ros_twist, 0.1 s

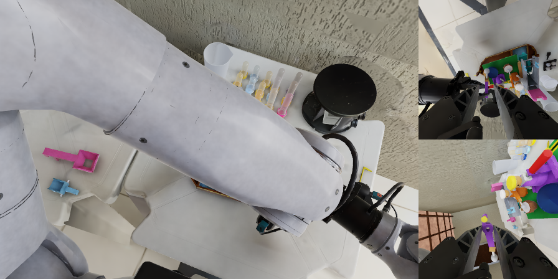R 314 -114 310, 32 94 -12, -25 -4 -97, 18. L 272 -91 356, 24 -20 -95, 30 95 -12, 26. Camera 100 12 897, 37 13 -92, 34 -94 0

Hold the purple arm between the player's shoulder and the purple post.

right_twist: {linear: {x: 0.000, y: 0.000, z: 0.000}, angular: {x: 0.00, y: 0.00, z: 0.00}}
right_gripper: {position: 0.000}
left_twist: {linear: {x: 0.000, y: 0.000, z: 0.000}, angular: {x: 0.01, y: -0.01, z: 0.03}}
left_gripper: {position: 0.027}
